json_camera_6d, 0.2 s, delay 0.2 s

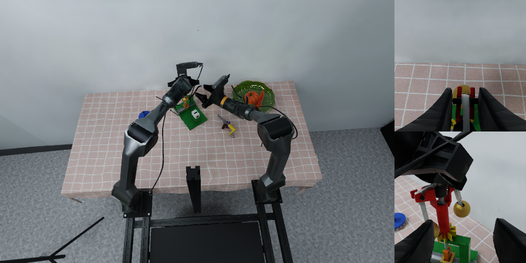R 21 -195 1012, -75 -45 48, 64 -69 35, 54. L -66 -243 1031, -4 -30 95, 100 -9 1, 22. Camera 1011, -2 -46 -89
{"right": {"position": [0.021, -0.195, 1.012], "rotation": [-0.176, -0.569, -0.803, 0.639, -0.687, 0.347], "gripper": 0.054}, "left": {"position": [-0.066, -0.243, 1.031], "rotation": [-0.078, -0.949, -0.304, 0.996, -0.086, 0.015], "gripper": 0.022}}

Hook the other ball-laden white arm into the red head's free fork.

{"right": {"position": [0.021, -0.195, 1.012], "rotation": [-0.177, -0.569, -0.803, 0.639, -0.687, 0.347], "gripper": 0.055}, "left": {"position": [-0.067, -0.243, 1.037], "rotation": [-0.079, -0.951, -0.297, 0.996, -0.091, 0.026], "gripper": 0.000}}
